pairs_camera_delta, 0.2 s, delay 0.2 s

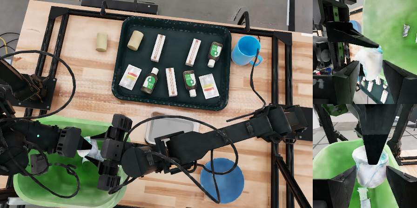R -164 111 643, -93 -7 37, 18 -95 26, 43. L -179 102 628, 70 30 65, -70 5 72, 34. Camera 953, 1 -25 -97

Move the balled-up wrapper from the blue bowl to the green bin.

R: position x=+0 y=+0 z=+0 grip=-41 | L: position x=+0 y=+0 z=+0 rotation rx=+0.0 ry=+0.0 rz=+0.0 grip=-34
